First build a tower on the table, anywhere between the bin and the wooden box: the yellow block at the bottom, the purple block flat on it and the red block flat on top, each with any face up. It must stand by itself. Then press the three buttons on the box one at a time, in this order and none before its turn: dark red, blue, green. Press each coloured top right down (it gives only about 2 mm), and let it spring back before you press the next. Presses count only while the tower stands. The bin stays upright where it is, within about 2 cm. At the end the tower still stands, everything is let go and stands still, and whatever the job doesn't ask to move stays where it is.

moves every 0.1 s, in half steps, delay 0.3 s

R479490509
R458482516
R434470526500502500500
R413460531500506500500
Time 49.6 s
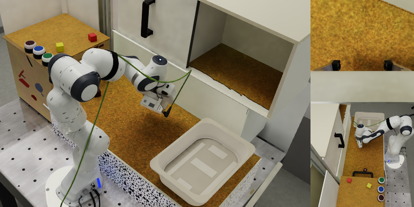C542 R516799588499599517593507465080e437702503

R402452532500508500500
R396448526502510501500
R396448522501512503500
R398450518501514503500
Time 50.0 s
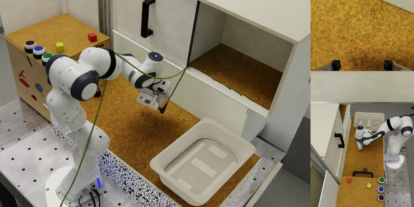C542 R509796594499599515593506464080e435702502

R398452518501516503500
R399454519501518503500
R399454519499520502500
R401454520499520502500
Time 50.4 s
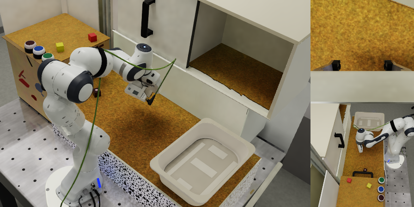C542 R496790599500599514591506458080e430703498

R400452522499520502500
R404450524500520504500
R405448525500520504500
R405448525498520504500
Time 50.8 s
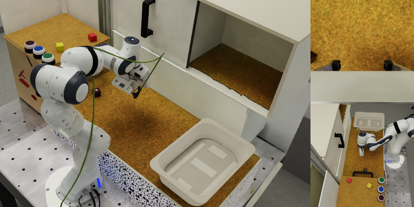C542 R485786603501599512587505451080e426704495

R405448525498520504500
R405448525498520504500
R405448525498520504500
R406448523498520504500
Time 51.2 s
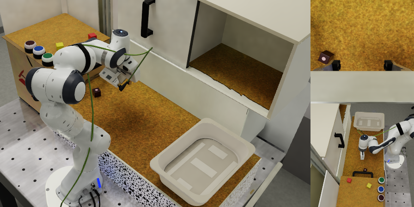C542 R472781608501599511582505443080e424705494

R406450523498520504500
R408450524498520504500
R407452526496520503500
R409452526495520504500
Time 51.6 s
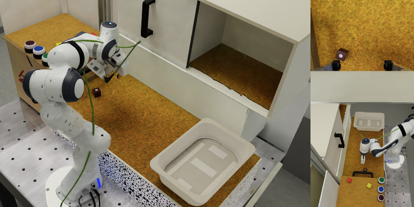C542 R460775613502600510576505436080e422706494

R408454528495520504500
R408456533494520506500
R409458535494518506500
R410460538494518506500
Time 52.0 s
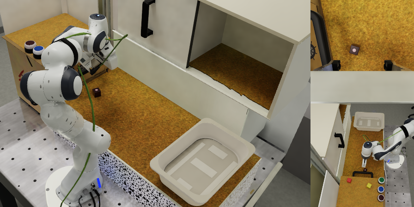C542 R447769616503600508570504429080e420706495

R410462541494520508500
R410464541494520508500
R410464541494520508500
R410464541494520508500
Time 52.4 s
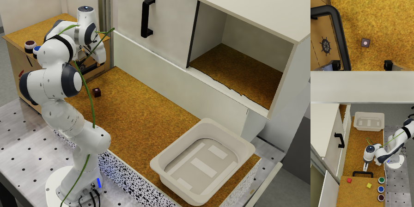C542 R435763621504600507563503423080e419706497

R410464541492520507500
R413466540493520505500
R415468541491520504500
R418468543492520502500
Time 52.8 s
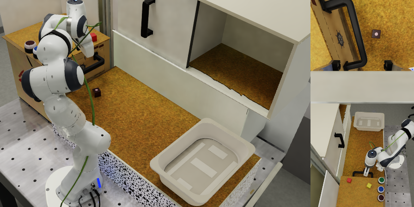C542 R421759626502600506556504417080e420705502

R420470544492518502500
R420472544493516501500
R420476544493514501500
R418480543493514501500
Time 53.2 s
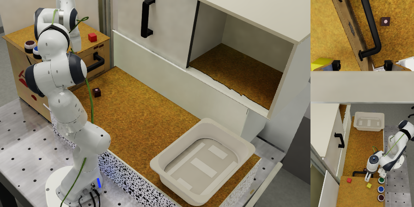C542 R408755630500600504547503412080e422704509

R444484534493510501500
R447488531495508502500
R455490530496506500500
R452492527496506500500
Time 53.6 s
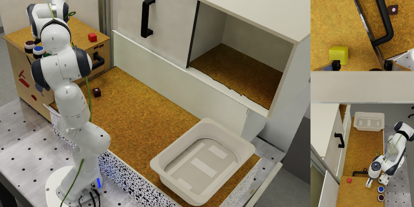C542 R395753635500600502541502409080e425703518

R462492521496504500500
R466494518
R469496515
R470498514
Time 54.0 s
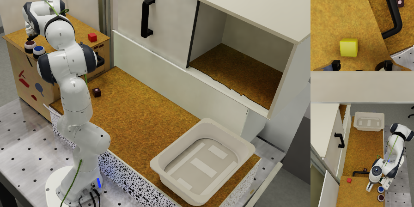C542 R388753639500600502539502408080e429703525

R470498509
R473498508
R475496509
R475496509
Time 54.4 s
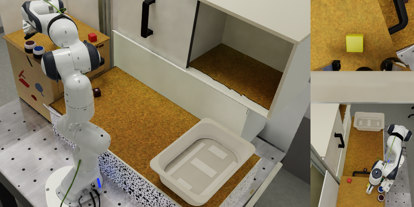C542 R385753641499600501539501408080e431704530

R475496509
R481496506
R486494504
R492494502
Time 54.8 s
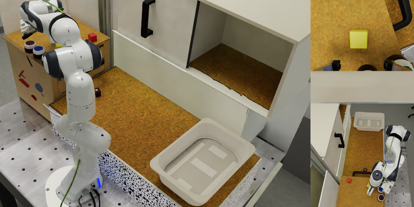C542 R382754642499600501539501408080e433704533

R493492501
R493492501
R493492501
R493494501
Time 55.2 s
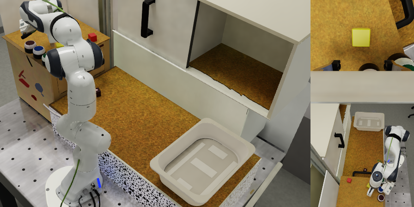C542 R381754643498600501539501408080e433705535

R495496502
hold
hold
hold
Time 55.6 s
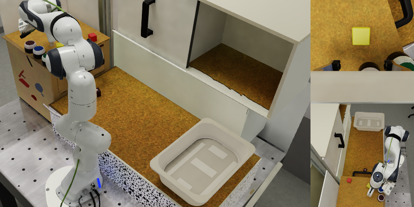C542 R380753643500600500538500408080e434705536

hold
hold
hold
hold
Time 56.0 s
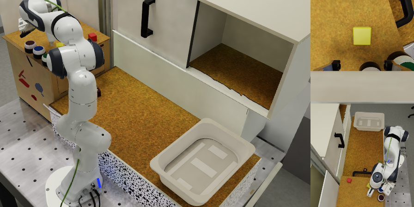C542 R379753643500600500538500408080e434705537

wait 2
R520510506
R537518515
R552532521
R558540524
R550542522
R536544517
R525542513
R518538509
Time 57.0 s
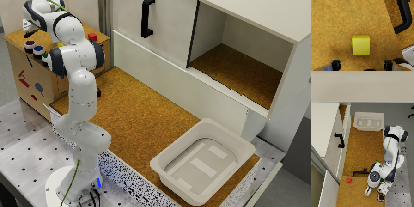C542 R385756645500600499536499407080e435705538

R516534508
R514526507
R514526507
R514526507
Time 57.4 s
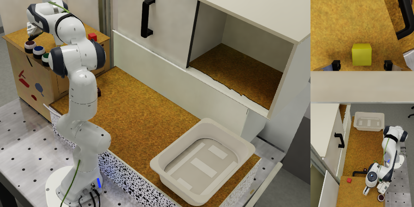C542 R388760647500600498536498407080e436706538

R512528507
R512528507
R512524507
R512518507
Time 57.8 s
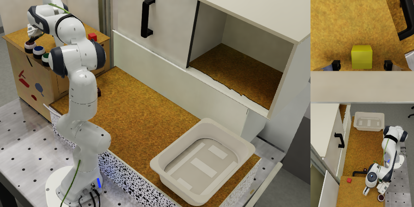C542 R388763647500600498536498407080e436706538

R512514507
R512512507
R512510507
R513510505
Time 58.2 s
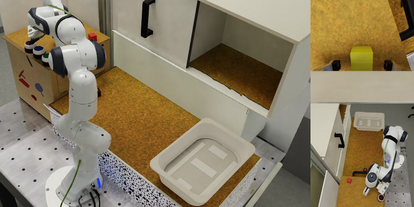C542 R388764647500600498536498407080e436706538

R510506503
R505500498
R500498496
R498496495
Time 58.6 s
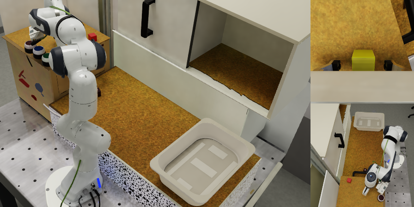C542 R389766648500600500538500408080e436706538

R498496495
R498496495
R498496495
R498496495
R498498495
R497498496
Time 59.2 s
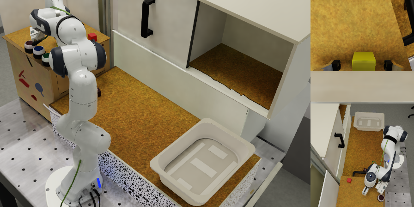C542 R390766648500600500538500408080e436706538

hold
hold
hold
hold
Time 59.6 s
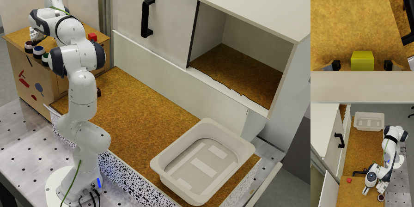C542 R390766648500600500538500408080e436705537

hold
R502500501500502500460
R502500501500502500460
R502500501500502500460
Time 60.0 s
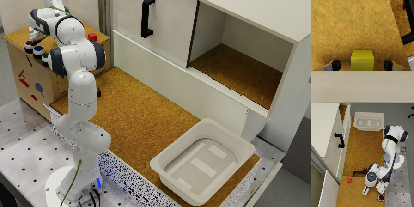C542 R389766648500600500538500408080e436705537

R502500501500502500460
R500500500500502500465
R500500500500500500465
R500500500500500500466
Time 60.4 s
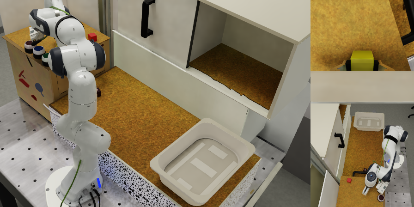C542 R390766648500600500538500407036e436705537

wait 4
R506478497
R511454492
R535448478
R555446464
R575458452499494497490
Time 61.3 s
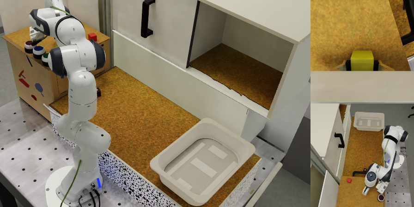C542 R390765648500600500537500407036e435705536

R586472444500492496490
R589488439499490493490
R587498438499488493490
R584506436498486495490
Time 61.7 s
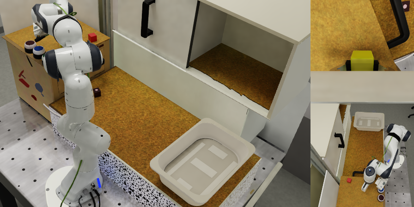C542 R396758644497600500537501407036e432704530

R583512438500484496490
R582518439500482496490
R581524441499482497490
R577530444499482497490
